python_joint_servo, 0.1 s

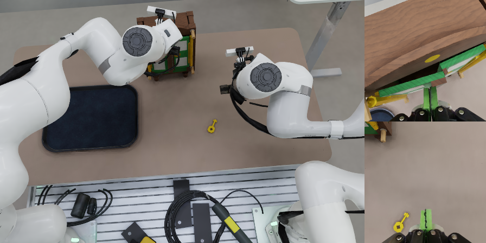R joints -87 66 128 -151 -71 105 72, 406 -232 179, 45 3 -89, 7 -100 0, 1. L joints 9 3 -50 -115 31 146 -45, 543 -10 233, 55 -16 -82, -27 -96 0, 0. Camera -163 -29 1156, 43 -2 -90, -8 -100 -1
right.servo_j([-1.518, 1.144, 2.242, -2.631, -1.244, 1.833, 1.249])
right.gripper.move(0.001)
left.servo_j([0.150, 0.057, -0.875, -2.004, 0.538, 2.545, -0.794])
left.gripper.move(0.000)

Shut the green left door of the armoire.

right.gripper.move(0.000)
left.servo_j([0.147, 0.083, -0.873, -1.982, 0.568, 2.536, -0.809])
